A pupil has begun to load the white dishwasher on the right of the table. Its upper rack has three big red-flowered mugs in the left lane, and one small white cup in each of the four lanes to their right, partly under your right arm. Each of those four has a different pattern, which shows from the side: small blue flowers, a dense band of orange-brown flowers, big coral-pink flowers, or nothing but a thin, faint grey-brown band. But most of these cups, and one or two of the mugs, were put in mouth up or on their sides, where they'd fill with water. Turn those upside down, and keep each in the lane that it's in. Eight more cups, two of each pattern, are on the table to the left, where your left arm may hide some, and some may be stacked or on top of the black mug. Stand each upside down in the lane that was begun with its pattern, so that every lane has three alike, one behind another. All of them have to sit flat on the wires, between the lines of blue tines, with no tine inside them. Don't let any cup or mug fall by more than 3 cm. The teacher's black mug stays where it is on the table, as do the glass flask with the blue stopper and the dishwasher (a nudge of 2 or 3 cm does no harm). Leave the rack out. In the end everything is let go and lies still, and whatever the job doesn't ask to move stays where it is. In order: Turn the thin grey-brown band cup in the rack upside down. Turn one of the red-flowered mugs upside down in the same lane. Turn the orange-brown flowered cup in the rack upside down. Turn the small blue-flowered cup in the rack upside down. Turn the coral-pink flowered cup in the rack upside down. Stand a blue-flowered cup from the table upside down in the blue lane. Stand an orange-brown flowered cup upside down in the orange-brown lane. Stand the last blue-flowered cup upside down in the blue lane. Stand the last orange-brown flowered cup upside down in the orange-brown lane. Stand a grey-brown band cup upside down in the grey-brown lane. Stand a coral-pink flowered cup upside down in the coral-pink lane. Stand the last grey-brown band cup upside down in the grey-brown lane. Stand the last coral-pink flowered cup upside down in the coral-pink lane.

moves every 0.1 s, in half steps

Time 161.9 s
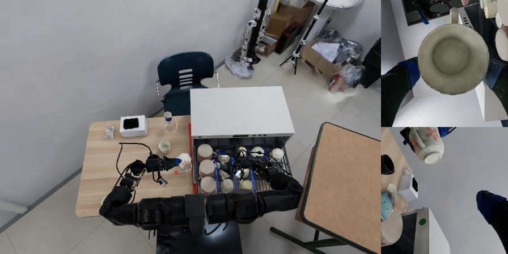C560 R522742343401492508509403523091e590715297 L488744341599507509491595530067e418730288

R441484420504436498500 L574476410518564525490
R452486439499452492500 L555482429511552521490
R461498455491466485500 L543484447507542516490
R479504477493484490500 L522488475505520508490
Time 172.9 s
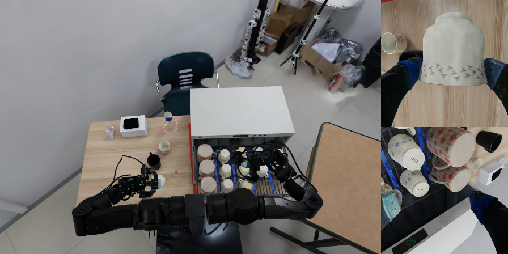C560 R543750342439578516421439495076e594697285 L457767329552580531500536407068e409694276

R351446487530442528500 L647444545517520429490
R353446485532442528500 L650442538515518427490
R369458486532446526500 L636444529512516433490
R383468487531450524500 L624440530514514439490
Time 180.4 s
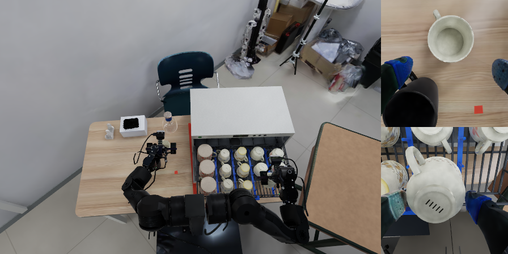C560 R591770327501598518600500499065e586719263 L456792386502585552600499498091e434737310

R498504496
Re504492500
Re504490500
R502498504
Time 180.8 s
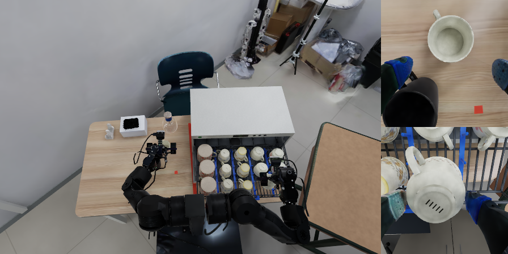C560 R591771326500599517600500499065e586719263 L456792386502585552600499498091e434737310

R502496504
R500498504
hold
hold
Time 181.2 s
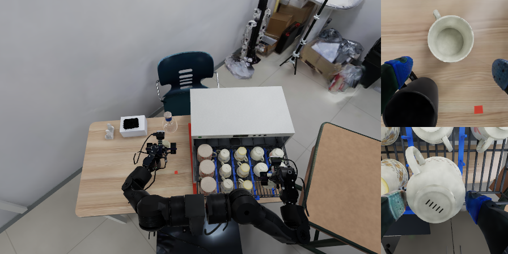C560 R591770327500598518600500499065e586718263 L456792386502585552600499498091e434737310

hold
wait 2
R495512492498498500490 L492516501500506502500
R487524485 L486532503498510502500
R489538485496498502490 L487550513498506502500
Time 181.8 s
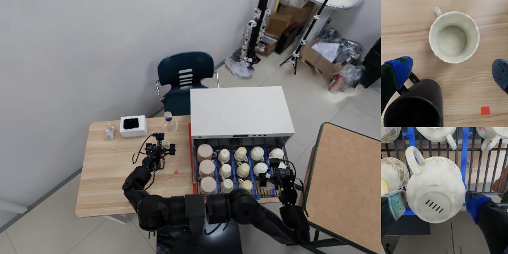C560 R589773326499598518600501500065e586718263 L454796386503586551600500493091e435737311

R497544490e508482502 L498556524
R504546496e511482509 L510548527
R504546496 L516536527
R500544496 L514518525502504498500
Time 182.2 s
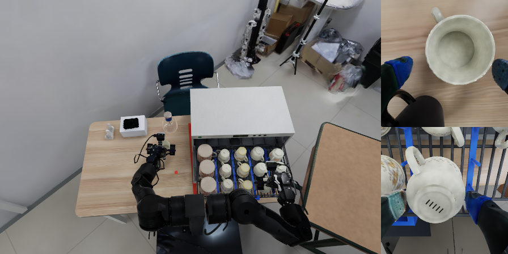C560 R589783324498599516600502500065e587716264 L454806390504586550600500493091e443738316

R504538502 L515508521504506498500
R504528506502500498490 L509500515
R506522506504502496490 L504500506
R505512508 L502498502
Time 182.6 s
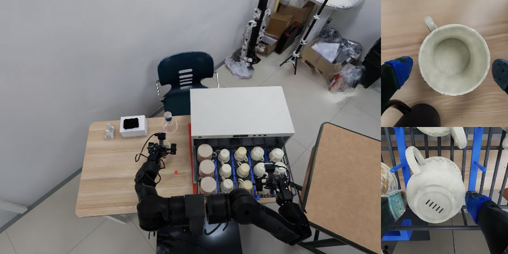C560 R589788325499599517600501500065e587717265 L455807392505586551600499491091e446737318

R503508508 L502500502
R502504506
R502502504
hold
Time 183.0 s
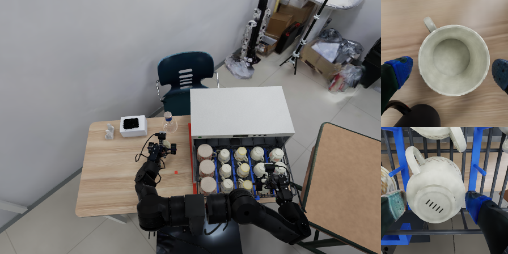C560 R589789325500598517600501499065e587718265 L456807392505586551600499491091e447737318

hold
R502500502502498500526 L502498500500500500460
R502500502502498500526 L500500500500500500460
R502500500500500498521 L498500500500500500460
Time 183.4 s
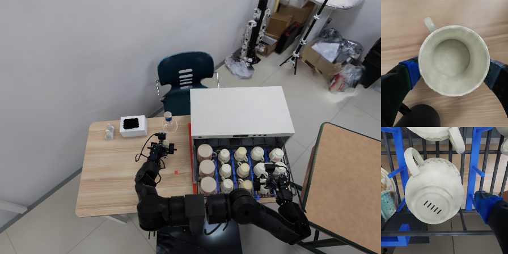C560 R590789326500598518600500500087e587718265 L456806392505586552600499491066e447737318

L498500500500498500460
L500500500500500500460
L500500500500500500460
hold
R500486500 L502478502502502500490
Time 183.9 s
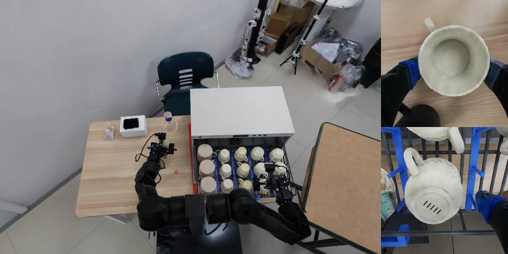C560 R590788326500598518600500500089e587718265 L456806392506586551600499490066e445737318

R502470500502500500500 L506458506504502498490
R502452498504500500500 L496436502518506497490
R499446488502500500500 L483428491528508496490
R495448490518498505500 L472430470546516499490
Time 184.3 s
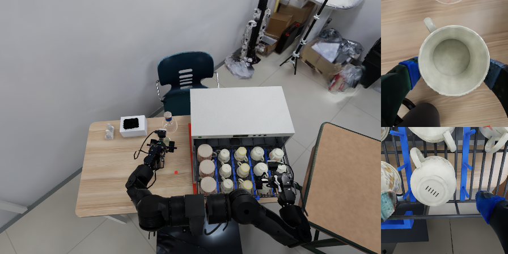C560 R590779326501597523600499500089e585717261 L458792393512576564599499483066e436737311

R491456491531494512500 L467438458558520504490
R472462504543486511500 L475444448561526512490
R452460523556478506500 L481446449561528518490
R440456534560470500500e431534450 L495442452561532522490
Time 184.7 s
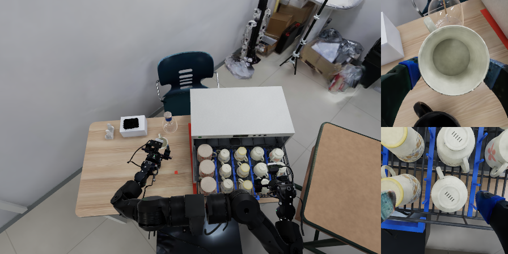C560 R583770329490584553599503514089e575720249 L455778385523541588593518468066e424736295

R439452538563470494500e434532462 L503440454561534524490
R437440548567468490500 L511440453558536528490
R433440542563464490500 L515442453558538532490
R432440536559464488500 L523440451558538534490
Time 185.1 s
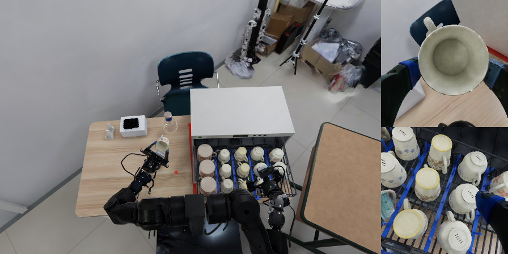C560 R571759337479555581592483535089e563726244 L459765376542507590576551460066e419732288

R430440532557464488500e484506495 L525438451558538536490
R424440527555460487500e506492498 L531440450558538538490
R423448517551458485500 L533438448560538538490
R427450515551460485500 L537440446560538540490
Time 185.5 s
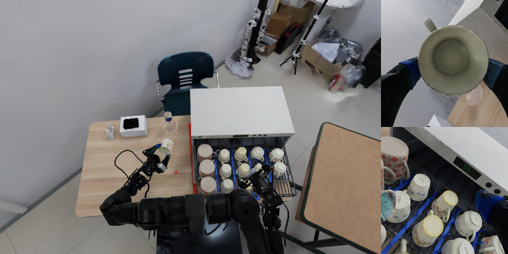C560 R556747342459524588577457547089e562728245 L466753365566487574548583472066e416729287

R431446518553460483500e541496523 L539442446559538542490
R435448514553460481500e554492529 L543444447557538542490
R430450506551456481500 L543446447559538544490e490482493
R434454502551456483500 L544448445561538544490e491484491
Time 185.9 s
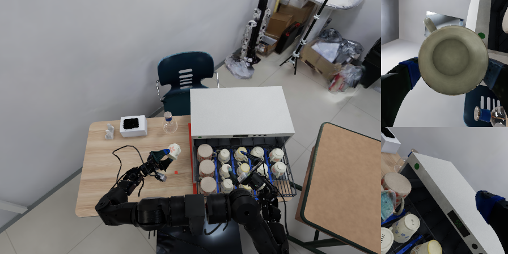C560 R542735344436498576555430545089e570729251 L476744354588487546514599501066e414724287

R434450500553454481500 L541452447559534542490
R436458496551452481500 L545456447557536544490
R438460494551450481500 L545452453559536542490
R442468492547448479500 L543448461564534540490
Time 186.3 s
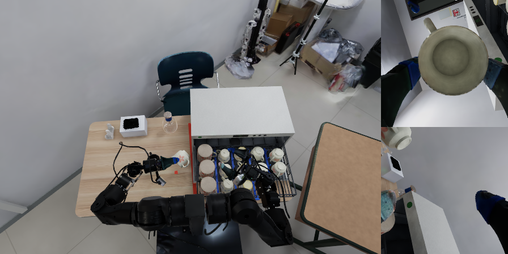C560 R528726343412485546531410530089e577733265 L485738342598504518489591540066e412721287

R446472491545448479500 L544450463564536540490e501498512
R455478489541446481500 L546448467564538540490e508510527
R459484487539444480500 L550444469562540536490
R469490490535448482500 L550444473556542532490
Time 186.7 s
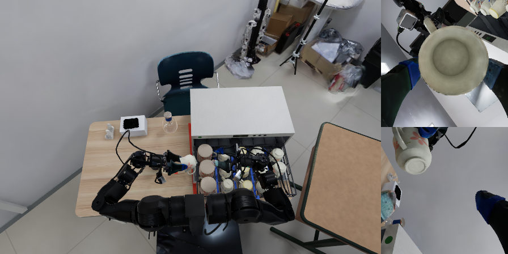C560 R518723339401490504511401510089e583733284 L492732336595531498481563575066e414721293

R477492489529450486500 L545442479552542529490
R483502483519460491500 L533454482539536524490
R485506479512468493500e503482544 L523468479527532520490
R493508484504482496500e509482521 L513482489513518509490
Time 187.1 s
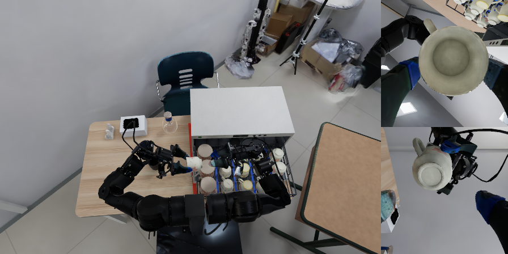C560 R514723335403498477503400499089e582732296 L497726332586549486490542590066e417720304

R502502496 L508486497506506500490
L504492498
L502494498
L502496498
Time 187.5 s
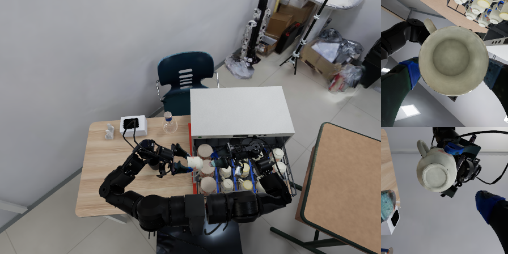C560 R514723335403498476502400499089e583731297 L497725332586550486491541591066e418720305

L502496498
L502496498
hold
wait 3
R484498493502498500500
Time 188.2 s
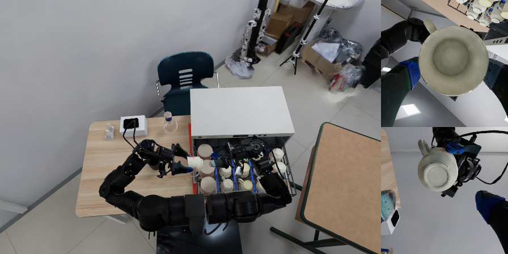C560 R514723335403498476502400499089e583731297 L498725332586549486492541591066e418720305

R469498486502496502500
R457496485
R455500487e497500510
R457498489e499496512
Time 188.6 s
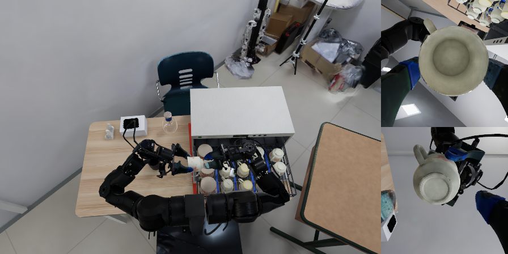C560 R507723333403497475503400499089e581732298 L498725332586549486492541591066e418720305

R461498490
R468498496
R476502498500502500500
R488502501
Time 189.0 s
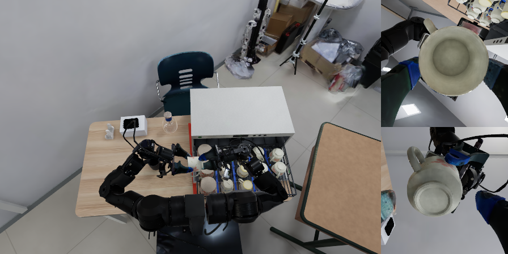C560 R502723333403497475504400498089e580733300 L498725332586549486492541591066e418720305

R494500498
R496502498
R496502498
hold
hold
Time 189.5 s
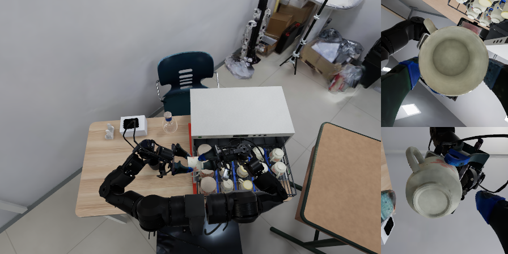C560 R501723332403497475504400498089e580733300 L498725332586549486492541591066e418720305

hold
hold
hold
R500500500500500500460
R500500500500500500460
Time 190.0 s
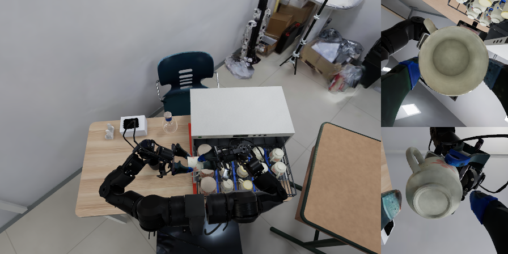C560 R501723332403497475503400498069e580733300 L498725332586549486492541591066e418720305

R500500500500500500460
R500498500500500500460
R500498500500500500460
R500498500500500500460
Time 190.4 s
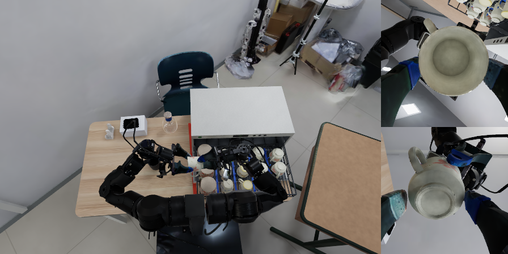C560 R501723332403498475503400498063e580733300 L498725332586549486492541591066e418720305

hold
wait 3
L500502500500500500527
L498502500500500500527
L488496505502500500522
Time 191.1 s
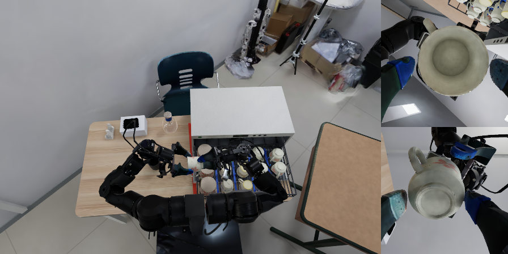C560 R501723332403498475502400498063e580733299 L498724332586549485492541591088e418720305

L475490510502498502505
R512506505494512506490 L459482515500494502500
R523512509487526509490 L447474521502494502500
R539520518479542513490e534472430 L432468522502494502500e476460474
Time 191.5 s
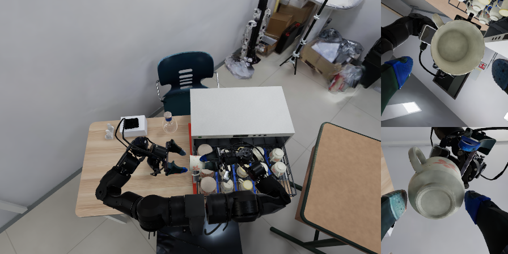C560 R504724334401491489508400504063e583731293 L490720333586548486492541591091e415717303

R545518523475550518490e533464422 L426462523502494500500e476456474
R554522527471558522490 L437468518
R560520532468562526490 L451476509502498502500
R570522532466564526490 L474488500
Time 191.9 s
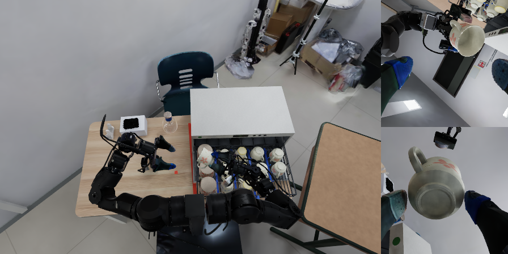C560 R515727342409477534530406516063e587725278 L480715335586549486492541591091e412711300

R576522531466566526490 L488494499500502500500
R585526525466564528490 L496498498
R589526522466564530490
R593532516464564528490 Le494486496
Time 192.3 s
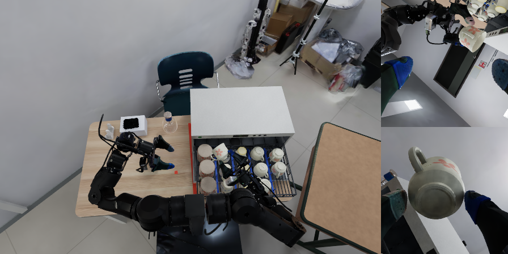C560 R533733348441475577556419518063e584722264 L480714335586549485493541591091e412711299

R596532510464562528490 Le494484494
R598534504464558528490e454498429 L496500504
R600534498464556528490e452500435 L498498502
R603536492464558530490
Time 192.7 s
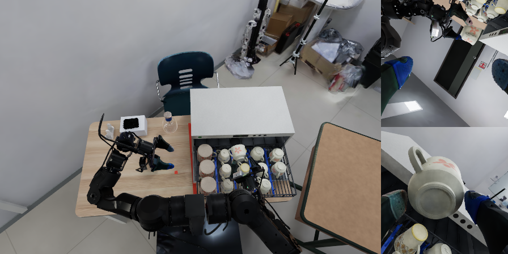C560 R554741349483492598578438509063e577721251 L479714335586549485492541591091e412709299

R601536488462556532490
R601536482462552534490
R602534478464550532490
R606536471464550534490e469502476
